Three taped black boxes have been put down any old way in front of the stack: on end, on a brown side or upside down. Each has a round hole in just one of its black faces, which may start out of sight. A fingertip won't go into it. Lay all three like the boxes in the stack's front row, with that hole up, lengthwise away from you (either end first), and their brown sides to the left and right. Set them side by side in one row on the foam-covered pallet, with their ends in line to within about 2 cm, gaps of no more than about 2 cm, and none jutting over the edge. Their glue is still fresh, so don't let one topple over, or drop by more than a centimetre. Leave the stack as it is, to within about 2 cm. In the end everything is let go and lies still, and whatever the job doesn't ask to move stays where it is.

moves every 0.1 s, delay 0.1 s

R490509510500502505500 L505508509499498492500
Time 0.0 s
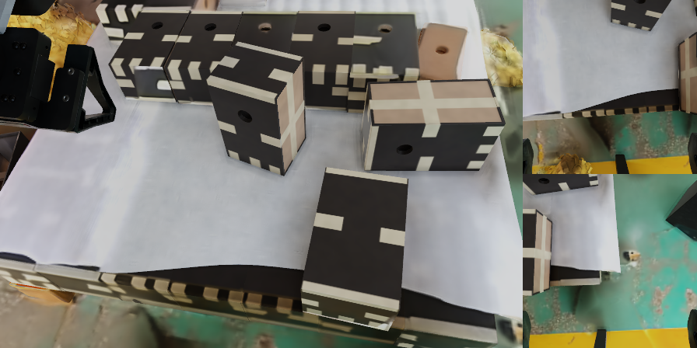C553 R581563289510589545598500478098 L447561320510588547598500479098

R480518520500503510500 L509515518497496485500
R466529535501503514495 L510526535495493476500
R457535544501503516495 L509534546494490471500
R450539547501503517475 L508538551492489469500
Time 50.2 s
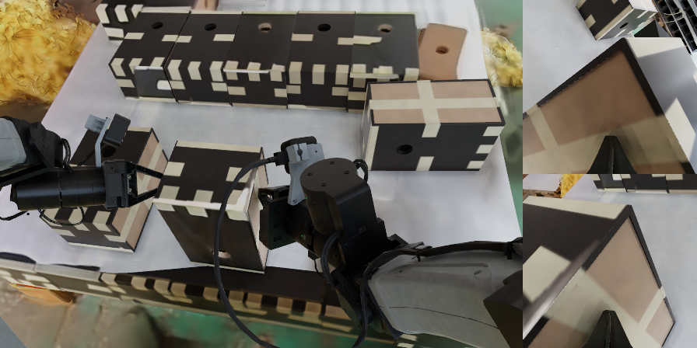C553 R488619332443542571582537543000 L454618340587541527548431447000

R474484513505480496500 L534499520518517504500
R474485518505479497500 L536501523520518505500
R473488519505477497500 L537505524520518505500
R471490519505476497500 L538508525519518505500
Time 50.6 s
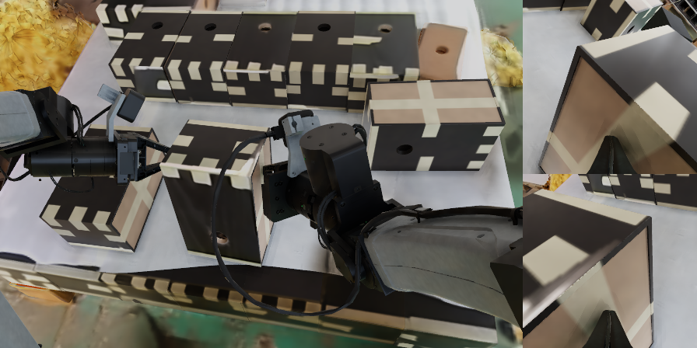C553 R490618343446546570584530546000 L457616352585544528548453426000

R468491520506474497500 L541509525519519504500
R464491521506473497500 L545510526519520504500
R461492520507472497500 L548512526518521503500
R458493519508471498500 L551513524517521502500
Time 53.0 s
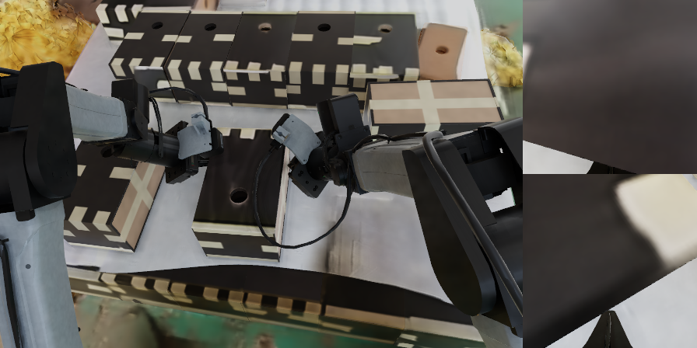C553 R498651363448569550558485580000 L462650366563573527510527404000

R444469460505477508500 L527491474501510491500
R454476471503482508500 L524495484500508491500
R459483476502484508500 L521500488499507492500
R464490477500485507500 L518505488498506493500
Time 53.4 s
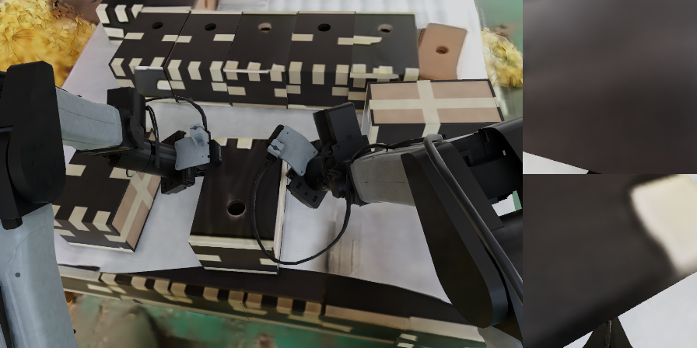C553 R497651360449570550555482581000 L462651363562574527509528404000

R464490476500485507500 L518505488498506493500
R463490476500485507500 L518505488498506493500
R463490476500485507500 L518505488498506493500
R463490476500485507500 L518505488498506493500
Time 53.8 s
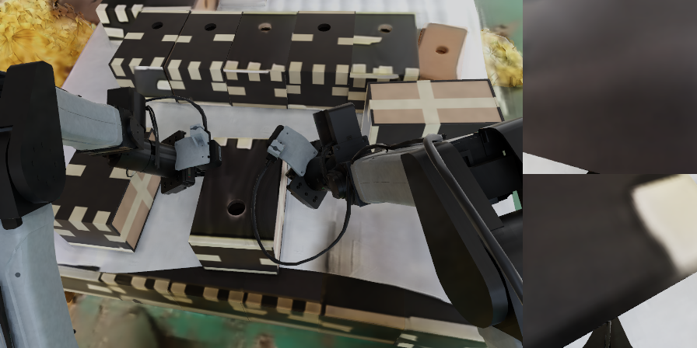C553 R497651360449569550555481582000 L462651363562574527508528404000

R463490476499485507500 L518505488498505493500
R463490476499486507500 L518505488497505493500
R463489476499486507500 L518505488497505493500
R463489476499486507500 L518505488497505493500
R477495483499490505500 L507502494499503497500
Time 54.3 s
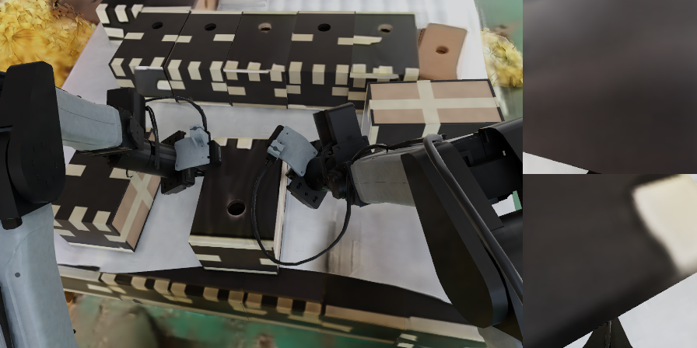C553 R497651360449569550555481582000 L462651363562574527508528404000

R492501490498495502500 L495499501501500501500
R501494484499494502500 L484492501502500502500
R510487478500492502500 L472485500503501502500
R515483472499486504532 L474475502503500502500
R517473476500483505532 L477465509505498502500
R520473476500480507540 L482451515507498503500
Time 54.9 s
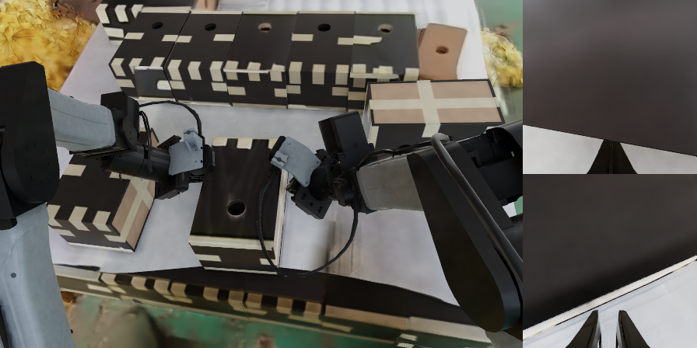C553 R499651354444570543548485587030 L459649360563574523507525403000

R519478471499477507540 L485443515507498503500
R509485464496475507540 L484441514507498503500
R500487462495475508528 L484442512507498504500
R489484473497481508513 L483454515506497504500
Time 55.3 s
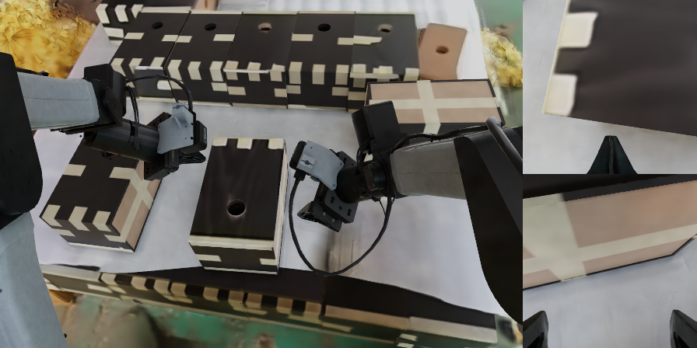C553 R504651343435572523531497595086 L459633361564573524506526404000

R484483485499486507500 L482466519505497504500
R482491494500492505500 L483472524504497504500
R480502497500495504500 L484475527503497503500
R478506496499496504500 L487479530502497503500
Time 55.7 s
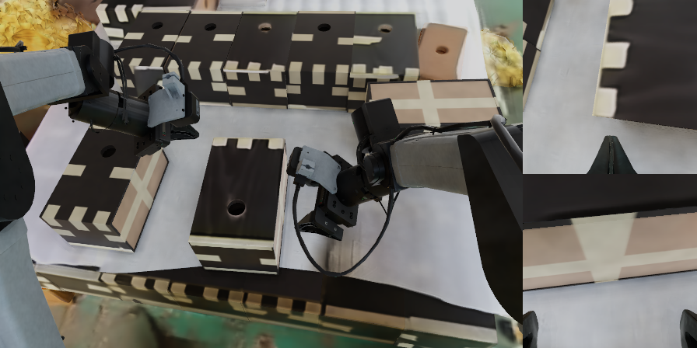C553 R500648342431570518522496597089 L459621367563572527506530405000

R480507495497498503500 L490487528500496503500
R476501494497497504500 L494491526498496503514
R470494496498496506500 L497491525498496503506
R466494497498496506500 L502491525499497503505
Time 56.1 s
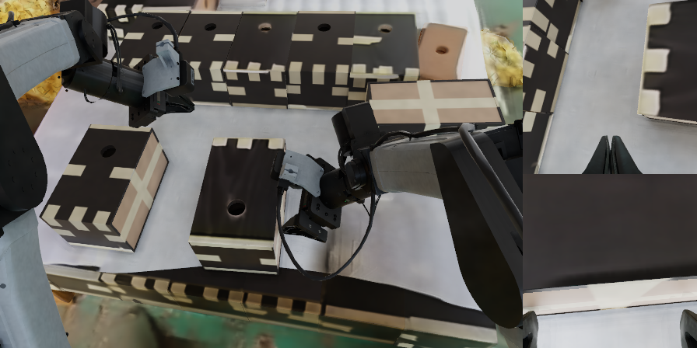C553 R494649342430569517520497598089 L459615376563572529507531405007

R463495497497497506500 L504492525500497503500
R454496497497497507500 L505494525501497503513
R448498497496497508500 L506495524502497503511
R445498496496497509500 L508497523503497503516
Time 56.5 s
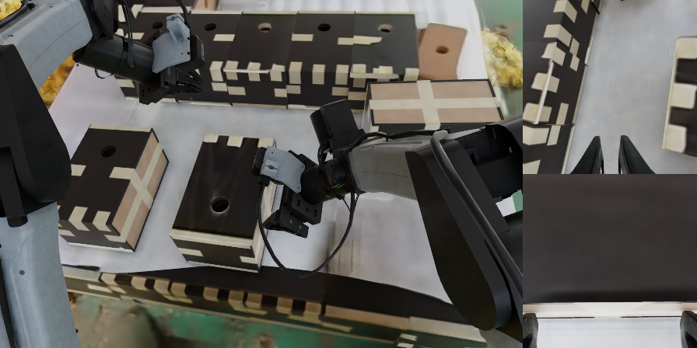C553 R484648345428567517520496598089 L464611383564570530506535407018

R444497496497497509500 L509498523504497504512
R444498494496496509500 L510501524505497504518
R444499494497496509500 L510502525507497504513
R450498494497496507500 L511506523507497504518
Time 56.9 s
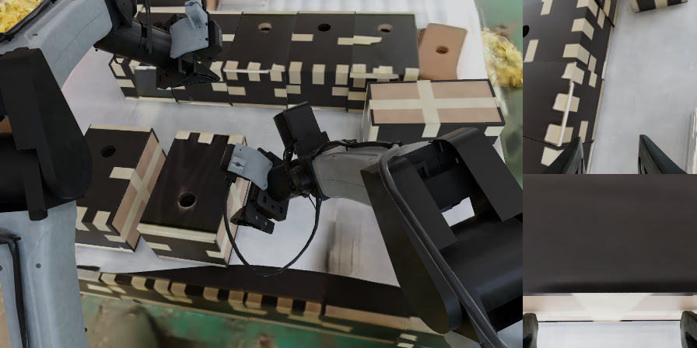C553 R470648348424562519520495598089 L472608389566567534504542409041

R455499492496496506500 L512509522508497504513
R464499491497496504500 L511512519508497504518
R471499490497496503500 L511517515506496503512
R478499488497495503500 L508524509504496503516
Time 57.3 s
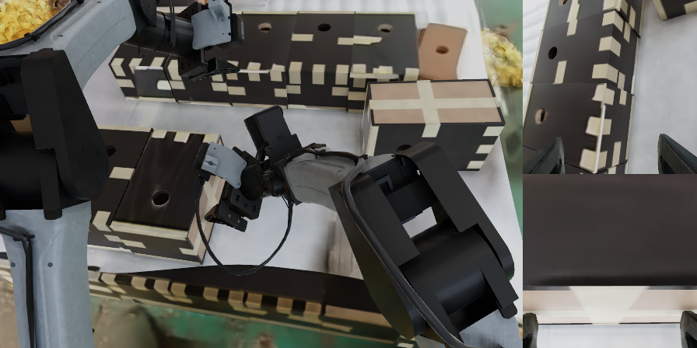C553 R461648350423561519520495598089 L480608396567561542501555417065

R483499487497495503500 L507523507504496504511
R484499487497495503500 L499517504501495504505
R484499487497495503500 L493509504499494504500
R484499487497495503500 L487504505499494504500
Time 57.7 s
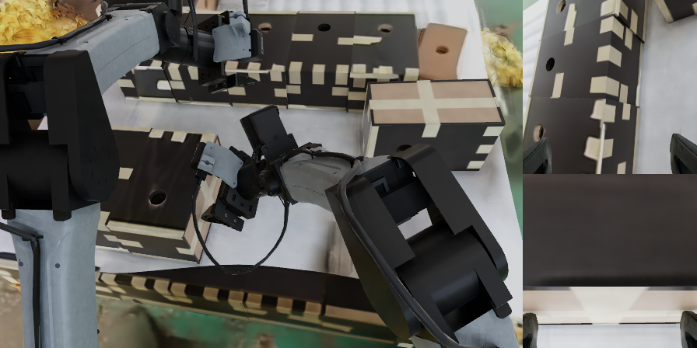C553 R461648350423561519520496598089 L486613396568560543500558419075

R484499487498495503500 L486503506500494503500
R484499487498495503500 L486503506500494503500
R484499487497495503500 L487503505500494503500
R484499487497495503500 L488502504499495503500
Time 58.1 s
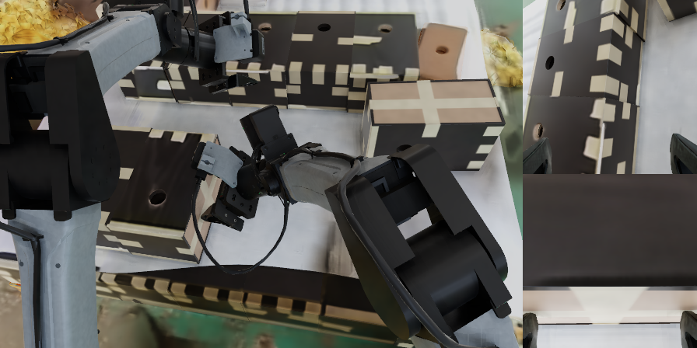C553 R461648350423561519520496598089 L485614397566561544501558419075

R484499487498495503500 L491500503500497502500
R484499487498495503500 L494498502
R484499487498495503500 L495497502
R484499487498495503500 L496497501
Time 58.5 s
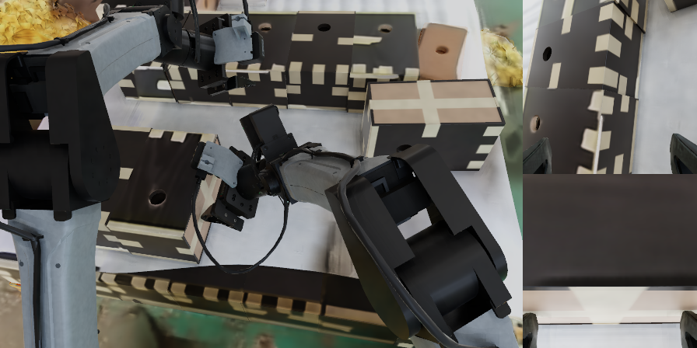C553 R461648350423561519520496598089 L484615397564562545501558419075

R485499487498495503500 L496497501
R484499487498495503500 L497497501
R484499487498495503500 L498497500
R485499487498495503500 L500497500
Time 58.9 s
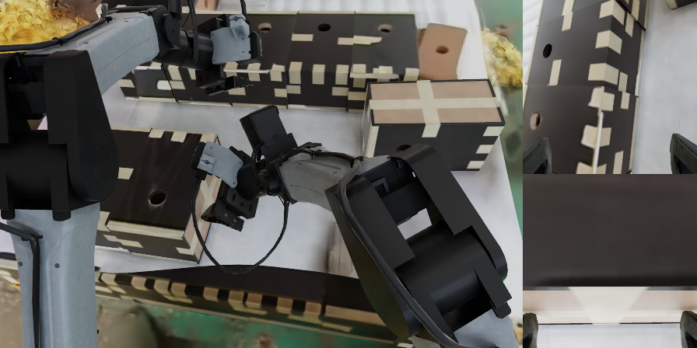C553 R461648350423561519520496598089 L483615397564562546502558418075

R484499487498495503500 L501496500
R484499487498495503500 L501497500
R485499487498495503500 L501496500
R484499487498495503500 L501496500
R484499487498495503500 L501496500
R484499487498495503500 L501496500
R484499487498495503500 L501497500
R485499487498495503500 L501497500
R484499487498495503500 L501497500
R485499487498495503500 L501497500
R485499487498495503500 L501498500
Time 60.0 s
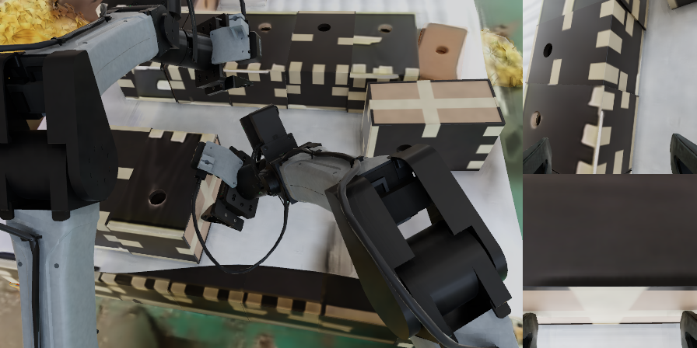C553 R461648350423561519520496598089 L483614397564562546502558419075

R496503490497497502500 L507503501503501500508
R507506493497499500500 L513507502506501500508
R516500490498498501500 L519514499507502500509
R525495487498497501500 L521523495505502501506
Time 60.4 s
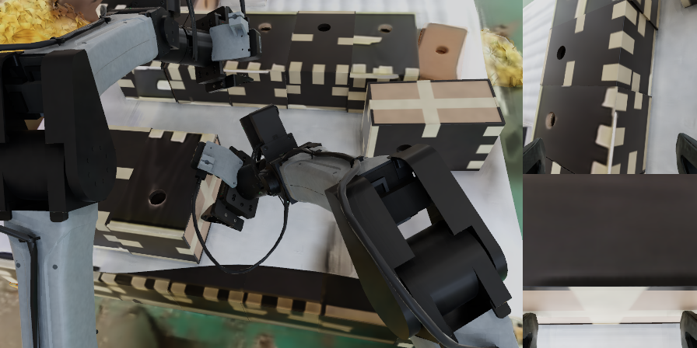C553 R461649349423561518520496598089 L483613400564557551502566425085

R533490488498497501500 L525527492504502501500
R539476499502497503500 L525527491504501501500
R556470504504498505500 L524527490504501501500
R571473502504499505500 L522526490503500501500
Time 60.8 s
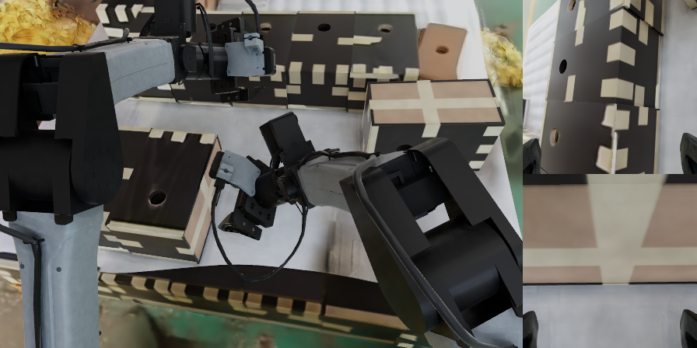C553 R472650347424562517520498598089 L490619399566551554500573431088

R581478500504500505481 L522527489503500502500
R583479499504501506482 L522528488504500502500
R581479496505502506466 L523530487504500502500
R579479494505502507474 L522533486503499501500
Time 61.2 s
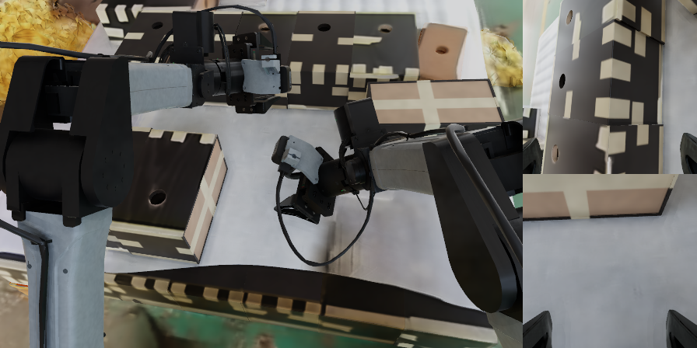C553 R500648350424560524528497596058 L497623397568546558499579439088

R579479493506502507462 L523535485502499501500
R579480492506503507473 L523540483501499502500
R578481492507504508474 L523544482500499502500
R577481492507504508486 L523549481499499502500
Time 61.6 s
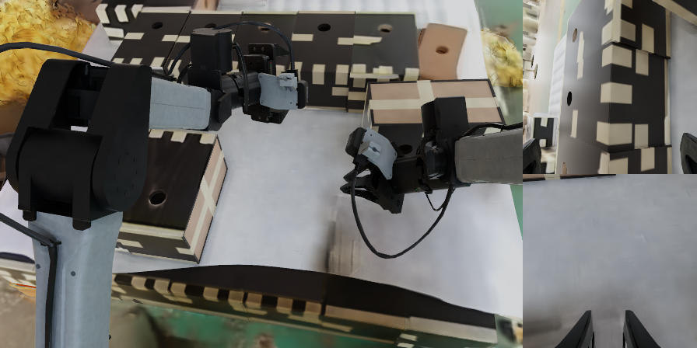C553 R529647351424556533537495593011 L504624394569538562499586449088

R576481492507505508489 L523554480498498503500
R576481495508506508500 L523559478496498503500
R577482501509507508500 L524559478496498503500
R578485503508508509500 L523555479496498503500
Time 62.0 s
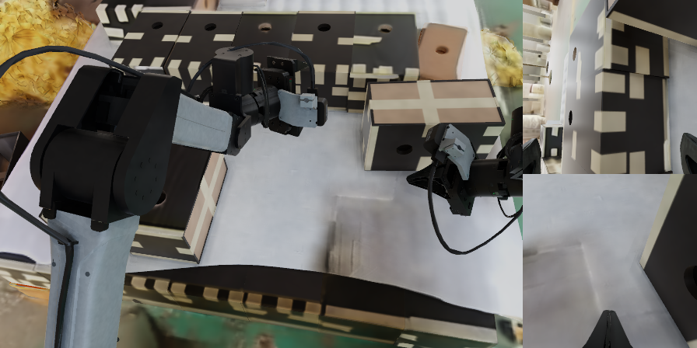C553 R556643350426551544548494587000 L512629390570533563498590456088

R577495504505510511500 L523552479496498503500
R576501504503512513500 L523550479496497503500
R570503513501514514500 L523547479495497502500
R564502520499515515500 L522547480494497503500
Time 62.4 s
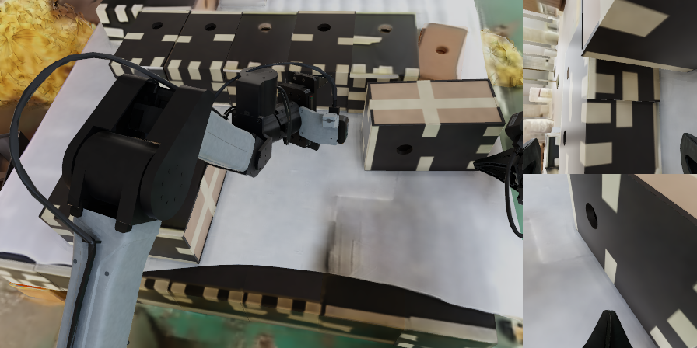C553 R584643355431544558561493579000 L521633386571530564498592460088

R544502536498515515500 L520544481493497503500
R527503548499514514500 L518542483493497503500
R508503542499509512500 L515538485494497502500
R492505531497504510500 L512536487495497502500
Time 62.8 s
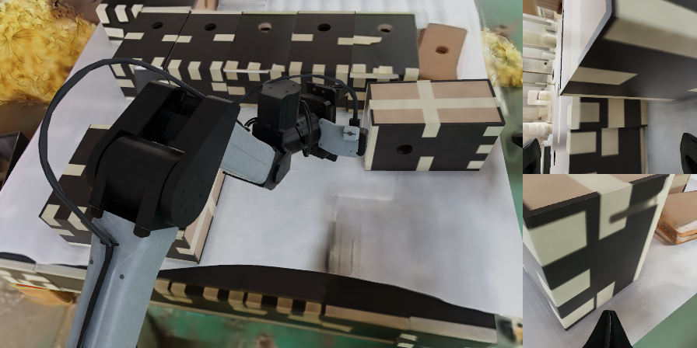C553 R599644371439536571573492567000 L528637382572531563497591459088

R483507520497500507500 L512535493495497502500
R482508513498499505500 L514536499495497502500
R486508507498499504500 L514534501495498502500
R490508504498500503500 L512532501495498502500
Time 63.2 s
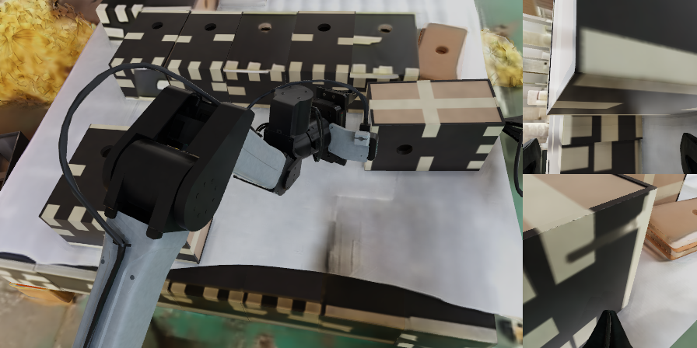C553 R594645377438534570573494568000 L532639383571531563497591459088

R493507502 L508530498495498502500
R494507500 L506530497495498502500
R495507497498499503500 L504530495495498502500
R496508496498499503500 L504530494495498502500
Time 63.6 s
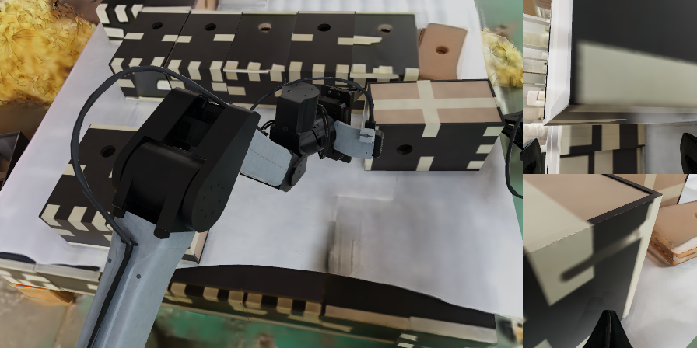C553 R593644379438534571574494567000 L533639384572530563497591459088

R497508496498499502500 L504530494495498503500
R497508496498499502500 L504530494495498503500
R497508496498499502500 L502525494496498502500
R497507496498499502500 L500515497497499501500
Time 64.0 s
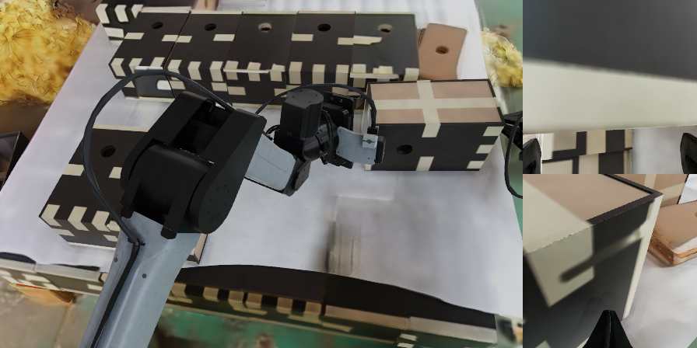C553 R593645379438534571574494567000 L534646382570534562496589455088

R497505496 L499504500
R498502497
R498502497
R498501498
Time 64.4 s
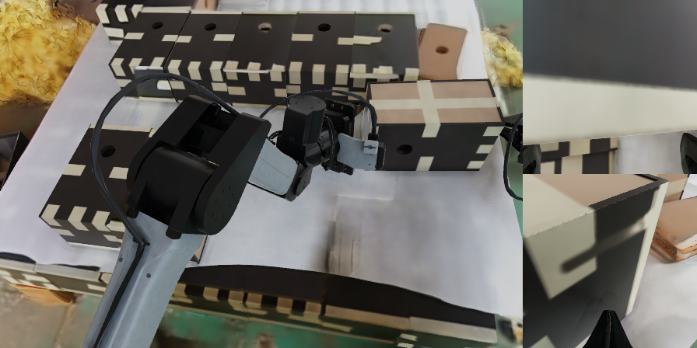C553 R592646378438535570574495567000 L534647382570535562496589454088

R498501498
R499501498
R499501499
R499502499
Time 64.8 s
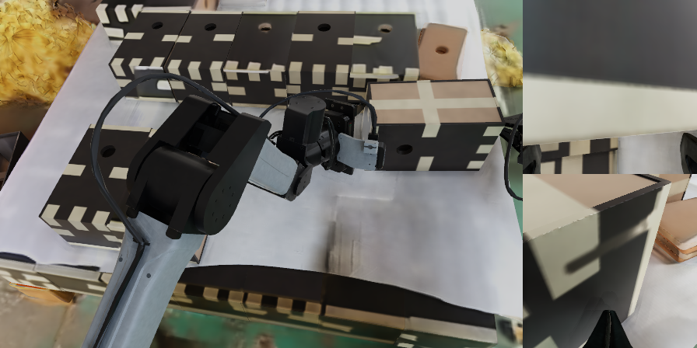C553 R592646378437534570573496568000 L534647382570535562496589454088

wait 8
R497500500 L503499500
R494500500 L507499500
R481493501501496502500 L518496492501504499500
R470483503503492503500 L530495482500509497500
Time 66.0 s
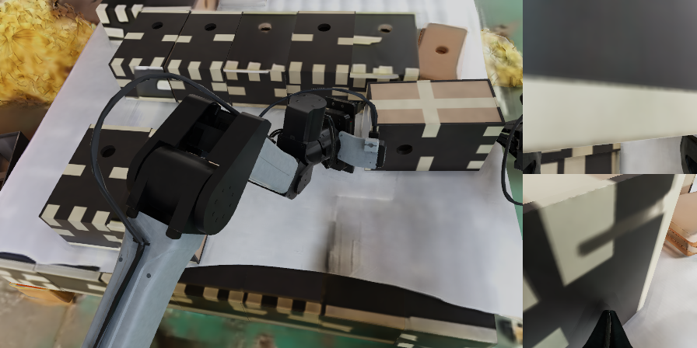C553 R590649377437535569573498568000 L535646383570534563496589455088

R448477501504486507500 L547492465500517495500
R424474498504479511500 L566486449500526493500
R411473495503475514500 L576482438501531492500
R397471492503471516500 L587478427501536491500
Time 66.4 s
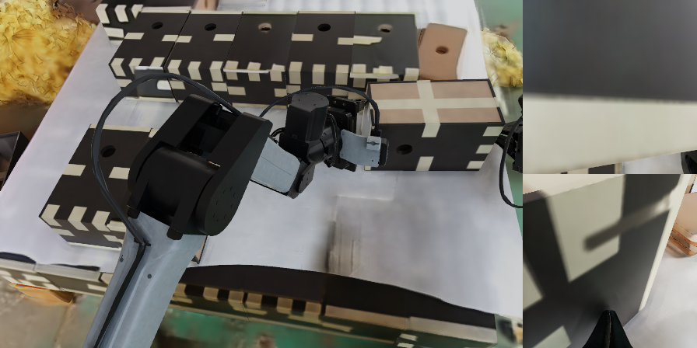C553 R590649377437534570573497568000 L535645383570534563497589455088

R398453494507469516500 L588449430505536488500
R399435495509468516500 L589421434509536486500
R398423494508468517500 L586412430506535486500
R397410493506468518500 L582404427503535486500
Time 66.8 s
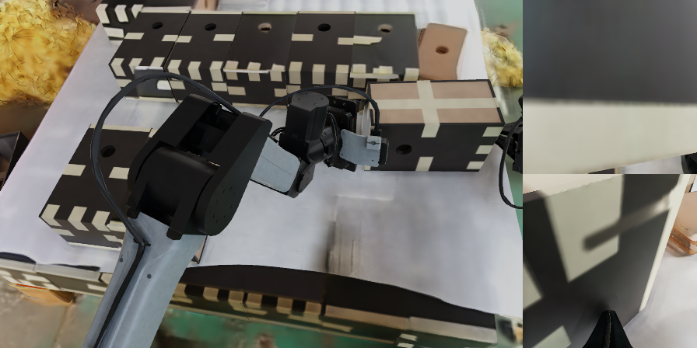C553 R590649376437535569574500567000 L534645383568537563496588453088

R395406491501469522500 L575401421497533484500
R393405489498470525500 L568401418492531482500
R391412487495471527500 L562408417487529480500
R391421484492472529500 L558417418485527480500
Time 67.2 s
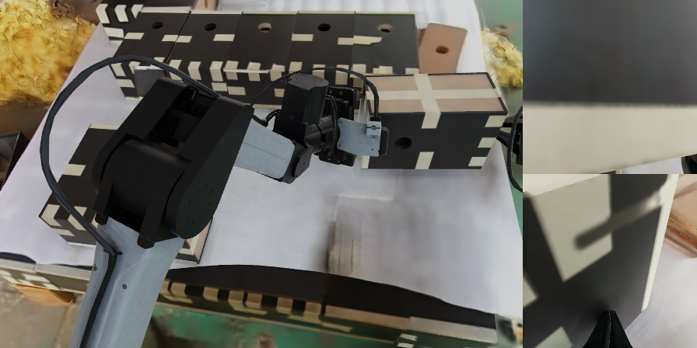C553 R586640373434539564574517565000 L531636377566546560497581441088

R391427483490473529500 L555424421483526479500
R392428483490474529500 L552425424483525478500
R394426486491476528500 L549424429483523476500
R397422490493478527500 L548421433483521474500
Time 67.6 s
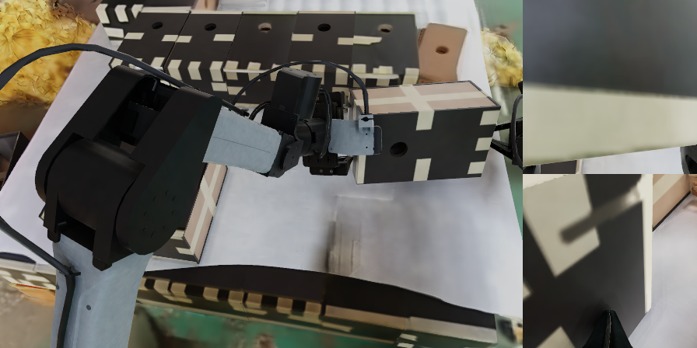C553 R579641366428544554570545556000 L524635366561560551501564423088

R399421491493480526500 L547421437483519472500
R400421490491481527500 L544424439482517472500
R400423488490482528500 L541429442481515472500
R400425488490483528500 L537434446480513472500
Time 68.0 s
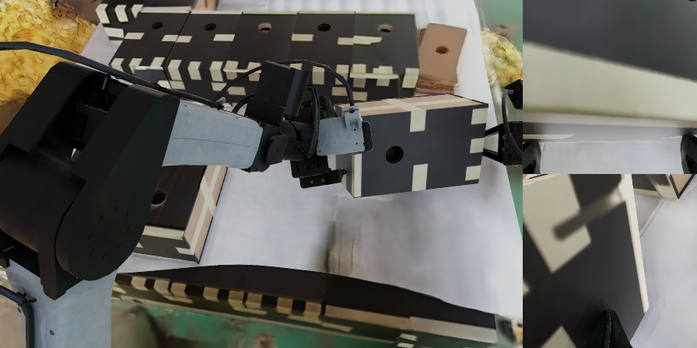C553 R573641361427551545568561541000 L519631356562568540509544411089

R400426487490484528500 L533439450480511473500
R401426486489485528500 L529444453480509474500
R402427486489487528500 L526450456480508475500
R404428486489488528500 L522457458480506476500
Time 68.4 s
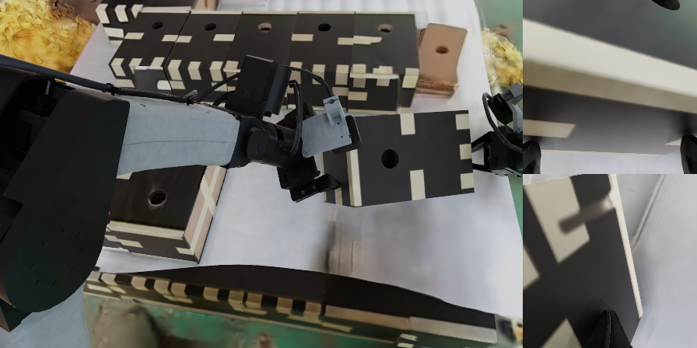C553 R567644355426558533566572523000 L515626347566570528518521404089

R404427486490489528500 L517466459479505478500
R406428486490490528500 L512475459477504480500
R408428487491491527500 L509484459476504482500
R410428489491493526500 L507491457475503483500
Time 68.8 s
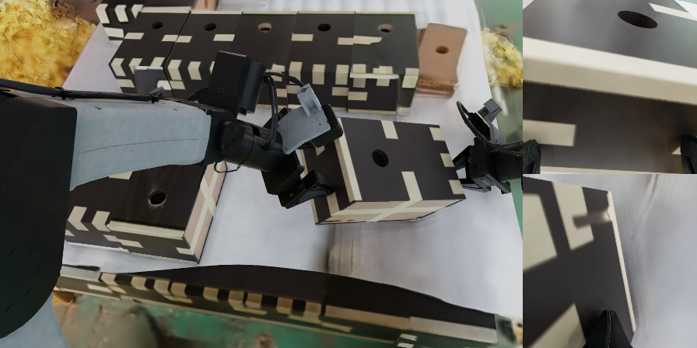C553 R558648348424561520563577505000 L509622340571568518527498404089

R412430489491493524500 L507493456476503483500
R412431489491494524500 L507494455475504482500
R415432492495494524500 L510498459477505483500
R418432495498494524500 L513502462480506484500
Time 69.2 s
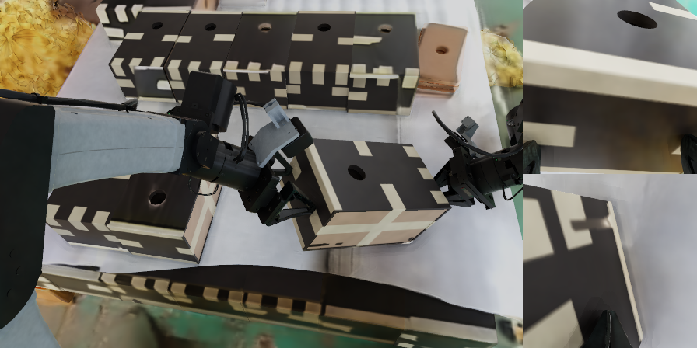C553 R551650342424564509564577491000 L501626334573568510535476410089

R424432500501494525500 L520499467486507486500
R427432502504494526500 L524497470488508487500
R429432503505494526500 L526494473491509487500
R429432503505494526500 L527493474491509487500
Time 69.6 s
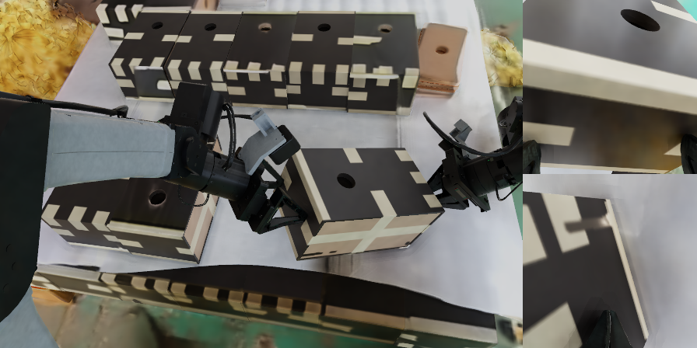C553 R550650341425565507564576488000 L499628332574567508536471412089

R429432503505494526500 L527493474492509487500
R429432503505494526500 L527493474492509487500
R429432504505494526500 L527493474492509487500
R429432504505494526500 L528492475492509487500
R429432504506494526500 L528492475492509487500
R431431502505494525500 L522496477497511488500
R433429499504494525500 L516500479502512489500
R434434499507494524500 L515500483501513489500
R437439500510494523500 L517497489501514488500
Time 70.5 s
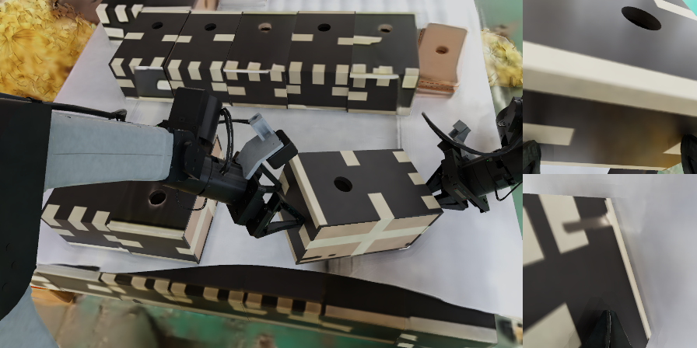C553 R549650340424565506564576487000 L497630330574567507536470412089

R439445501512495522500 L518495493501514488500
R443452501513495521500 L519492497501514487500
R446458500513494519500 L521490500500513486500
R449465499513494517500 L522489501500512484500
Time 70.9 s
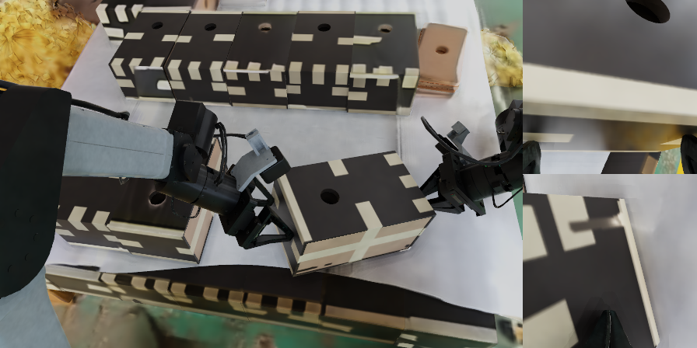C553 R547649339423563512563578494000 L493638328571571499532466412089

R451469498512493515500 L523488502499511483500
R453474497511493513500 L524486503499511483500
R453476496510493513500 L526484504500509482500
R453478495508492512500 L528482505501508481500
